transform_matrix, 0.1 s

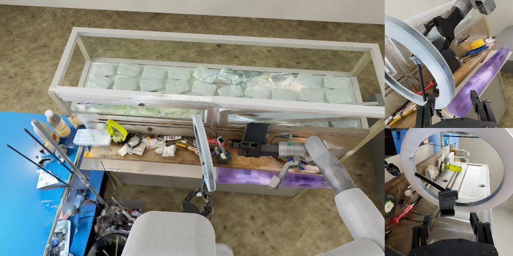R 441 -170 179, 12 94 -31, -4 31 95, 65. L 273 -54 120, 75 -66 -1, -63 -70 -33, 60. Camera 16 -32 1115, 47 3 -88, 6 -100 0
right matrix: -0.992 -0.039 0.120 0.441 0.102 0.313 0.944 -0.170 -0.075 0.949 -0.307 0.179; gripper: 0.065
left matrix: -0.210 -0.628 0.749 0.273 -0.257 -0.704 -0.662 -0.054 0.943 -0.331 -0.014 0.120; gripper: 0.060

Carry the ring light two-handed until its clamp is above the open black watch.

right matrix: -0.994 -0.028 0.107 0.436 0.092 0.329 0.940 -0.180 -0.061 0.944 -0.324 0.173
left matrix: -0.199 -0.629 0.752 0.266 -0.266 -0.703 -0.659 -0.046 0.943 -0.331 -0.028 0.115
